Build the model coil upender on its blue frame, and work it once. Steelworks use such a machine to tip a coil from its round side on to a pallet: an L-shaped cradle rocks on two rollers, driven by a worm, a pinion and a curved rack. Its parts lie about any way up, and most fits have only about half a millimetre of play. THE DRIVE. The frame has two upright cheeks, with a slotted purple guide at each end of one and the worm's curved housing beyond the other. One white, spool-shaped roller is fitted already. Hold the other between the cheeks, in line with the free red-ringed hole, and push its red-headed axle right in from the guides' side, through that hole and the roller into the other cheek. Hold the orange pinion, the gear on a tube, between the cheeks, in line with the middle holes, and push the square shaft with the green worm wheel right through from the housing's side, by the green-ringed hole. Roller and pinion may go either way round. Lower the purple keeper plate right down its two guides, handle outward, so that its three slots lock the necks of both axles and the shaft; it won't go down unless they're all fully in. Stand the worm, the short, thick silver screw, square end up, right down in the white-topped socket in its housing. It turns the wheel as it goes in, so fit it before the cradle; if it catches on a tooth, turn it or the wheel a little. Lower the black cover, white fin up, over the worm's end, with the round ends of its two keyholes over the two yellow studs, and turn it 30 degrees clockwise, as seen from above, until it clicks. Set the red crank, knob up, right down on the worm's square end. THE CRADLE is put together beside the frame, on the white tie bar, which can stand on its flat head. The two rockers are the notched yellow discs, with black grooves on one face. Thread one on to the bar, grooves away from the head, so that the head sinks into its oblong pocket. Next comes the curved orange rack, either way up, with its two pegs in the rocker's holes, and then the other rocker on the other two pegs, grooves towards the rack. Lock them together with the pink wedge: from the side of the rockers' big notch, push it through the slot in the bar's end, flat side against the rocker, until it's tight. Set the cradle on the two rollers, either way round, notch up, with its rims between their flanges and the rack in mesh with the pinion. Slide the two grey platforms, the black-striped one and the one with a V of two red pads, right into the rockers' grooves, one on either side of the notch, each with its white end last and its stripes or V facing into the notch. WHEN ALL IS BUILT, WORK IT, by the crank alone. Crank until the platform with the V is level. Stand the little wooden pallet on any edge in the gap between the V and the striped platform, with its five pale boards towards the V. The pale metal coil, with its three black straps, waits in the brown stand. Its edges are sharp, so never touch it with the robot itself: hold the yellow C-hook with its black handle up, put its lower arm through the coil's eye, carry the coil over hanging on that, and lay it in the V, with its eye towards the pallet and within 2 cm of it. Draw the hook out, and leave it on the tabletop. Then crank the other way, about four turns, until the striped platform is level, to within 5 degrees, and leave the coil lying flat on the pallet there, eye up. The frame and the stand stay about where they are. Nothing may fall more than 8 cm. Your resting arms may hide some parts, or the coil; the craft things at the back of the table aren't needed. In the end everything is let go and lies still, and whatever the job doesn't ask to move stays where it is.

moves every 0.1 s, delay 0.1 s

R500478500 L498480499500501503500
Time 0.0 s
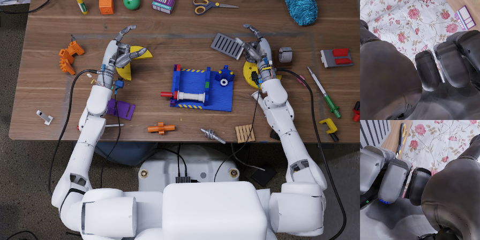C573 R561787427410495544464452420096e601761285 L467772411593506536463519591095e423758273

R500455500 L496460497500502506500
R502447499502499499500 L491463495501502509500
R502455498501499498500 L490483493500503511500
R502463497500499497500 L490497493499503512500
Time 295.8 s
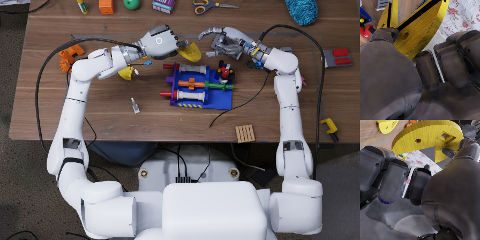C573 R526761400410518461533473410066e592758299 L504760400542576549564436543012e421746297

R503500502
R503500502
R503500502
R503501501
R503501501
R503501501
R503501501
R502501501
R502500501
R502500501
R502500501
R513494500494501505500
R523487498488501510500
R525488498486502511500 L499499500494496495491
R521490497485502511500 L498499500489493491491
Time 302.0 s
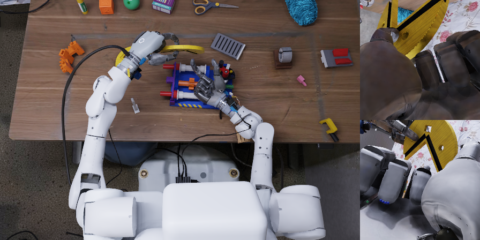C573 R524774391467417545587455481070e568770267 L501760398568569524502465594012e433763274

R485487507
R491482509
R495483510e503500504
R495485509e506500503
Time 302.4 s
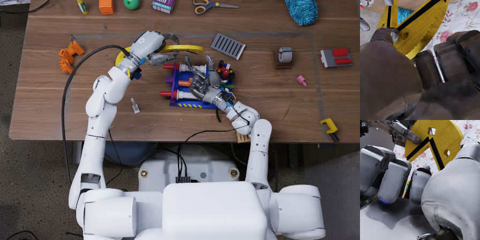C573 R519769394466418546588455483070e565770268 L501760398568569524502465594012e433763274

R492490506
R493490505
R496493503500500500492
R498496501500500500492
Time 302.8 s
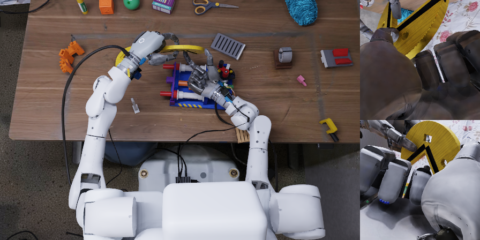C573 R517765397466418546587454484069e566770269 L501760398568569524502465594012e433763274

hold
hold
hold
hold
R499501500500500500460
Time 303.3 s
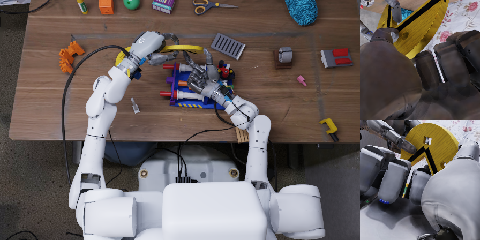C573 R517765397466418546587454484065e565770270 L501760398568569524502465594012e433763274

R500501500500500500460
R500501500500500500460
R500501500500500500460
R500501500500500500460
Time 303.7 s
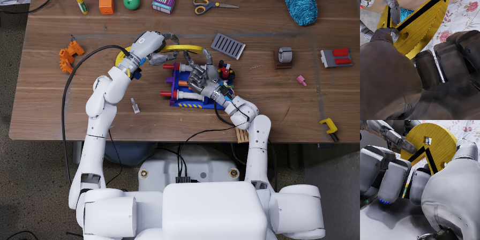C573 R517765397466418546587454484059e565770270 L501760398568569524502465594012e433763274

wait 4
L499500500500500500514
L499500500500500500506
hold
hold
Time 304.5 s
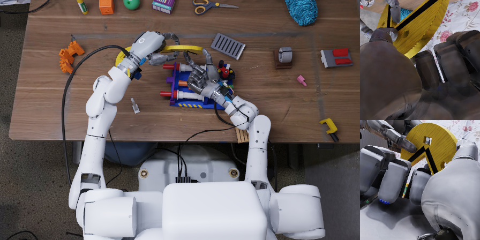C573 R517765397466418546587454484059e565770270 L501760398568569524502465594016e433763274

hold
hold
L499500500500500500515
L500500500500500500515
L500500500500500500507
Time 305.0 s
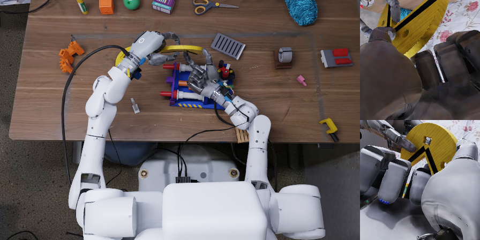C573 R517765397466418546587454484059e565770270 L501760398568569524502465594024e433763274

hold
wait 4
L495495499
L489490497
L483485495
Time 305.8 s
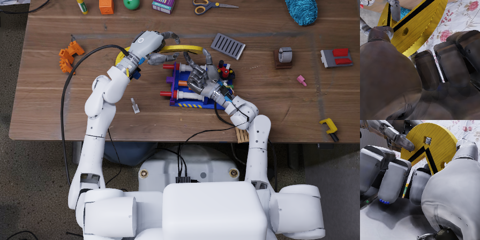C573 R517765397466418546587454484059e565770270 L499759398569569524502465594027e432763274

L481484494
L480483495
L479483495
L487490497
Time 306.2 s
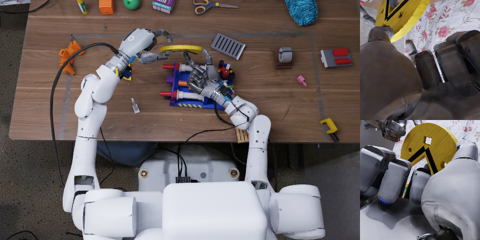C573 R517765397466418546587454484059e565770270 L492751395569569524502465594027e429762272

L495498499
L500502499
L500502499
hold
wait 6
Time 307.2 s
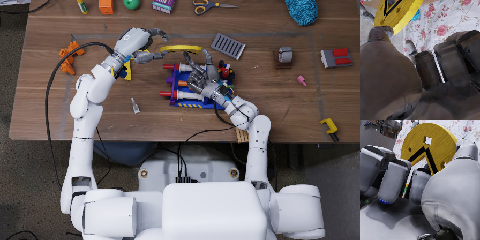C573 R517765397466418546587454484059e565770270 L490750395568569524502465594027e427761271

R496498498503499496490 L488508495499497502500
R492496495506499492490 L476516490498494503500
R491494494508499490490 L470520488498492503500
R491495493508498490490 L470520488498492503500
R491497493508498490490 L470520487498493504500
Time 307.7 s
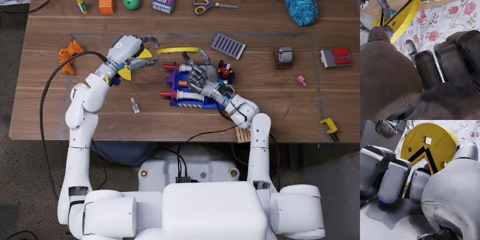C573 R514763395456419538582446480058e568770269 L482756391564572528495467594027e426762263

R491497493508498491490 L470520487498493504500
R491496493509498491490 L470520488499492503500
R491497494509499491490 L470520488499492503500
R491497494509499492490 L471520487498493503500
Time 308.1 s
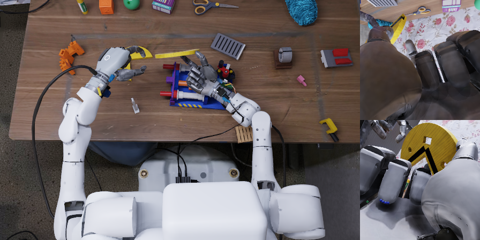C573 R511762393445421527575439475058e572770270 L470763386556576533487469594027e425761252

R491498493509498492490e514500501 L471519487498493503500
R491499494509498491490e515499503 L470520487498492503500
R491499494510498491490 L470520487498492503500e497493475
R491499494510498492490 L471520487498493503500e496493477
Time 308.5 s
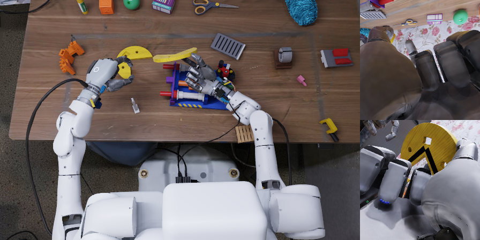C573 R508762390435426516568434467058e577770270 L458771381549579536479470593027e425760242

R492500494510498492490 L471520487498493504500
R492500494510498493490 L471520487498493504500
R492500495510498493490 L471520487498493503500
R492501495510498493490 L470520488499492503500
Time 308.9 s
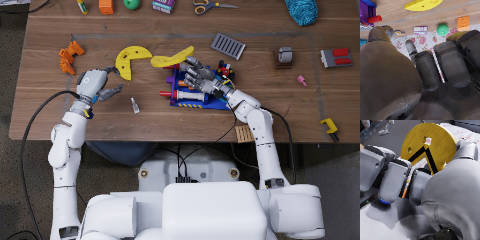C573 R505761388427432503561433458058e581770272 L447779375541582539471471591027e425757234

R492501495510498493490 L470520488498492503500
R492501495510498493490 L470521487498493503500
R492501495510497493490 L470520487498493503500
R493502495510497493490 L470521486498492503500
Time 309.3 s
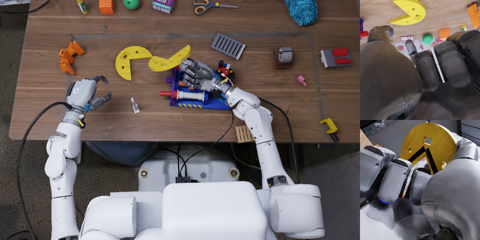C573 R502762386421439491556434450058e583769274 L435786370533585541464472589027e427756227

R493502495510498493490 L470520487498492503500
R493502495510498493490 L470521487498492503500
R492502495510497493490 L470521488498493504500
R492503495513496492490 L483513492499496502500
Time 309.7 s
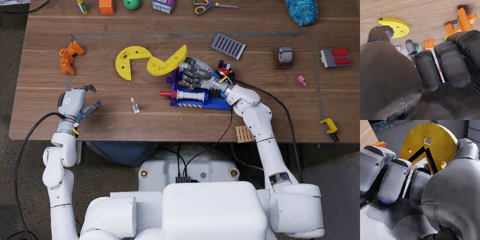C573 R500762384417448481552437443058e585768276 L425793366526587542456472585027e429755223

R491503494515496491490 L494505497
R490503494515496491490
R490503494516495491490
R490504494516495491490
